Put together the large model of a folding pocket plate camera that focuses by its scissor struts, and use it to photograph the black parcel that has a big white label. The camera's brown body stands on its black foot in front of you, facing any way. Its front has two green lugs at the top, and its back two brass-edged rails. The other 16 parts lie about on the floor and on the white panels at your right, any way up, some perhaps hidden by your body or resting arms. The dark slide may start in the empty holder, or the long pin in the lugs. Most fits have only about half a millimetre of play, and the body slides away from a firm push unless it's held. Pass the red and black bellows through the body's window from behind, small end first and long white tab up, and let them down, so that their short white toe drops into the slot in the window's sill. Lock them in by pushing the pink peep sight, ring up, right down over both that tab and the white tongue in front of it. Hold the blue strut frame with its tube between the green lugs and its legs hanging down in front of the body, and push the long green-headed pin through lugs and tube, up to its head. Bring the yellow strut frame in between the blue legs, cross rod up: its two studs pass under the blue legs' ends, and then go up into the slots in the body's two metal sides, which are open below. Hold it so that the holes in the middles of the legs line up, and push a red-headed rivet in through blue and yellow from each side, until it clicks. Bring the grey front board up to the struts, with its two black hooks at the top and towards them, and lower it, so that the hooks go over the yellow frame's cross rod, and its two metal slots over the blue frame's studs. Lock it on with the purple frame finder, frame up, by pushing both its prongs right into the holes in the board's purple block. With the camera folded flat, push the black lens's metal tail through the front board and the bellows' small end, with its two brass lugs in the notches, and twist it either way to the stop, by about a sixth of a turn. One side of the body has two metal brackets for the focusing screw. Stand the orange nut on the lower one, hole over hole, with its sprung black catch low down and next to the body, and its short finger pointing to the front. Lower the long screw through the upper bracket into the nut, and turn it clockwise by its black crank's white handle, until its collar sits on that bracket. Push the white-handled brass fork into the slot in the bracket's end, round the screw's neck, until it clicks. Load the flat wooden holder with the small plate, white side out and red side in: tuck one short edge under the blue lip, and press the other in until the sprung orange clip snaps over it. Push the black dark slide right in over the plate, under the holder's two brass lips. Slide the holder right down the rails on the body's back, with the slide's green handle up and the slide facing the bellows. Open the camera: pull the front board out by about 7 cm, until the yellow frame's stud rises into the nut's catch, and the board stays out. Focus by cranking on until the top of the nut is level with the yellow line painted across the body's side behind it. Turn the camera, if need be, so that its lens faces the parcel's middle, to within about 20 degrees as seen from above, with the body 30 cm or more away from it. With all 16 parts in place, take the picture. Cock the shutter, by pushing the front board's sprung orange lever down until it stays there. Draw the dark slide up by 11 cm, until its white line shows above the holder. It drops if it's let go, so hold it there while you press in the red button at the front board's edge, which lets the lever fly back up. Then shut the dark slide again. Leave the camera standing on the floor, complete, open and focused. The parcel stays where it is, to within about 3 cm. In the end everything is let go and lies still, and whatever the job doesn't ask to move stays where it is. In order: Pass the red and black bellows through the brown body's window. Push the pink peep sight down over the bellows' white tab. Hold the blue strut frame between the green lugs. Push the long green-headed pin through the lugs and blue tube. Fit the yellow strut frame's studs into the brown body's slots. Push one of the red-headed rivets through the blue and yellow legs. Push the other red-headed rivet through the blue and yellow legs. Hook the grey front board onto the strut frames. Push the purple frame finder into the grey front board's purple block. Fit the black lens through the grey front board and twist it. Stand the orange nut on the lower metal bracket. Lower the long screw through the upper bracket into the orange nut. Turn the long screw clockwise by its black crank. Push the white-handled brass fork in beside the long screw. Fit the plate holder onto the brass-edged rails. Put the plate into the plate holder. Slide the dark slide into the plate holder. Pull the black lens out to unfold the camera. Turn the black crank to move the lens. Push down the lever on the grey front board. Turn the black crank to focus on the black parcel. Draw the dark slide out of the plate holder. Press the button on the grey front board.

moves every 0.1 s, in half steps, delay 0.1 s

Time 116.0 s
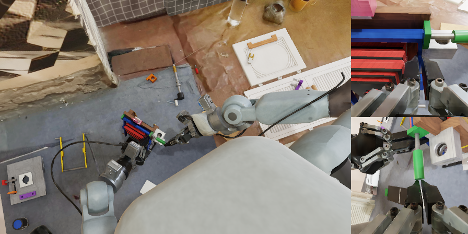C573 R487742294426562473539572558004e622652306 L473752307548553570583500444005e458693165

R492500510
R498500506
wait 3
R497502503
R491500507
R488500508
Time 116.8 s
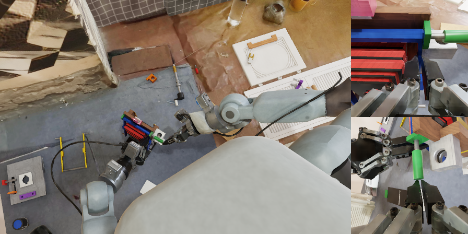C573 R485742296426562473539572558004e621654307 L473752307548553570583500444005e458693165

R487498510
R488500508
R487500510
R490498509
R493496508
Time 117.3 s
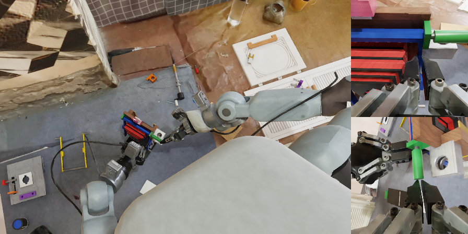C573 R483742298426562473539572558004e619656307 L473752307547553570583500444005e458693165

R497498503
R497498503
hold
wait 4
R497498501500500500516
R497500501500500500516
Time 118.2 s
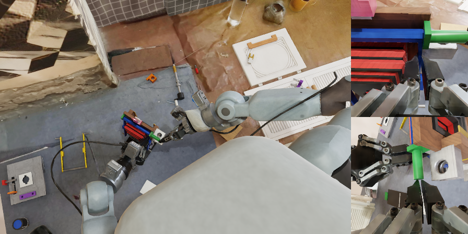C573 R483742298427562473540571558008e619656307 L473752307548553570583500444005e458693165

R497498501499500502512
R497496501
R505504498
R506504496
R504504495
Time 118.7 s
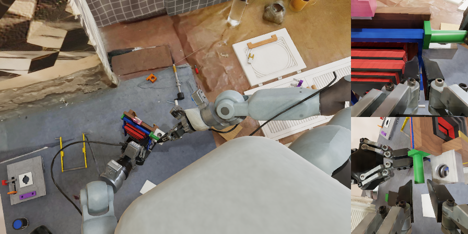C573 R482742299426561474539572558020e620654307 L473752307548553570583500444005e458693165

R527494492
R548486487
R567490499502502494506 L500500500499500502514
R570496509503506493506 L500500500499500502507
R547500506502504494500 L499500502500500500505
R530514521503506493500 L487488490
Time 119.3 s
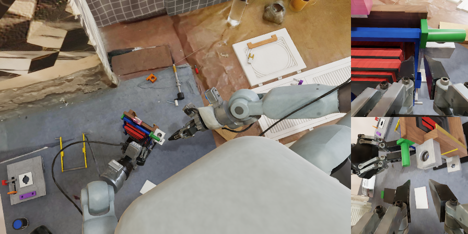C573 R495740301427565478543569558025e625645306 L474753306548554570582500443012e457692164

R524526542508512490500 L477478478
R530536558510514487500 L473474470
R531538556508514486500 L469478475501504507500
R530536560510516487500 L463480479504508510500
R525534560512516487500 L459480485505510513500
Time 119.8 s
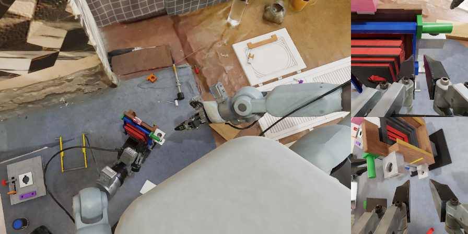C573 R500747315431572493557559557026e626644306 L469748299549554568580502440012e453689161

R525534556510514487500 L463490496502512516500
R527536556510514487500 L466496510503514519500
R528534559509514489500 L466496519506516517500
R526536558509514489500 L468502515505516519500
R527536561510516487500e493526491 L464504513504516521500
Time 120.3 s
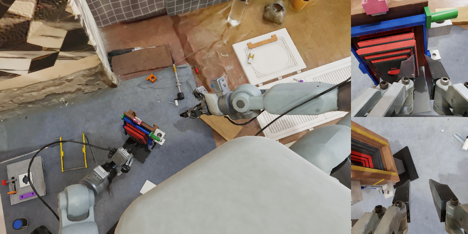C573 R505755331440579509570547554026e625647306 L461748299550560562570514430012e443688163

R526534558510516487500e493528491 L468502515505518519500
R529536557510514487500 L465502516505518519500
R529538557510514487500 L465504516505518519500
R528536559510514487500 L467504517505516519500
R528534559510514487500 L467504517505516519500
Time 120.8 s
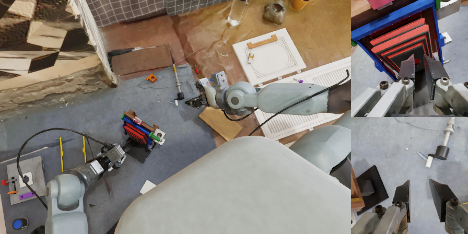C573 R510764347451584524582534547026e622654305 L454750302549567556554527420012e434687169

R527534561512516487500 L468502515505518519500
R527536561511516489500 L465502516505518519500
R528536559509514489500 L467502517505516519500
R531536562510514487500 L467502517505516519500
R529534562510514487500e473540493 L467500517505518519500e465490527
